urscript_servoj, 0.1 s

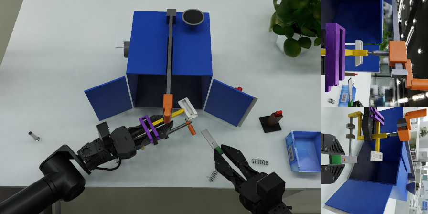R joints 38 -54 -5 -151 -47 25 -15, 390 -151 153, 80 45 -40, 49 -87 1, 19. L joints -37 47 -68 -90 51 -22 -18, 489 -4 137, 47 -88 -2, -88 -47 0, 12. Camera 159 4 871, 46 2 -89, 1 -100 -1
servoj([0.6648, -0.9411, -0.0909, -2.6288, -0.8211, 0.4435, -0.2704]) # right
rq_move(211) # right
servoj([-0.6434, 0.8266, -1.1945, -1.5792, 0.8900, -0.3798, -0.3198]) # left
rq_move(226) # left

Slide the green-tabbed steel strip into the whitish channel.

servoj([0.5174, -0.9020, 0.0092, -2.6996, -0.8711, 0.5590, -0.4065]) # right
rq_move(255) # right
rq_move(255) # left
